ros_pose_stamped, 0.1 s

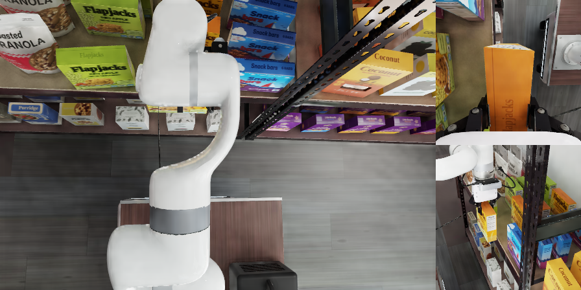R 380 -1 146, -2 0 -100, -100 1 2, 41. Camera 150 0 850, 14 -12 -98, -2 -99 12
pose: {position: {x: 0.3796, y: -0.0008, z: 0.1458}, orientation: {x: 0.704, y: -0.710, z: -0.006, w: 0.005}}
gripper: {position: 0.0411}

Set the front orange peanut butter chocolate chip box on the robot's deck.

pose: {position: {x: 0.3495, y: 0.0016, z: 0.1494}, orientation: {x: 0.713, y: -0.701, z: -0.001, w: 0.002}}
gripper: {position: 0.0342}
